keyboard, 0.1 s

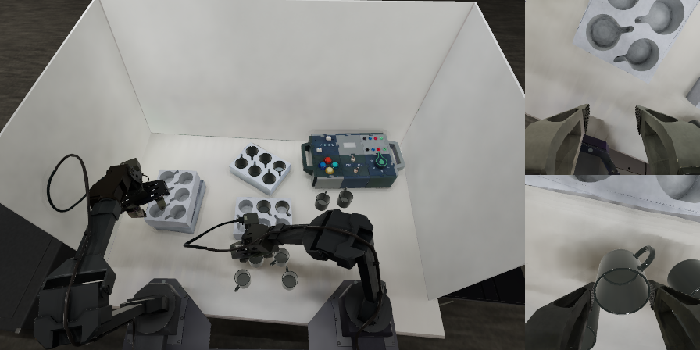R -44 978 280, -2 100 1, 99 1 16, 50. L -348 788 365, 1 100 1, 92 -1 40, 46. Camera 1030, -2 85 53, 100 2 0

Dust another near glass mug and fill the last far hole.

R> a1 r3 x14
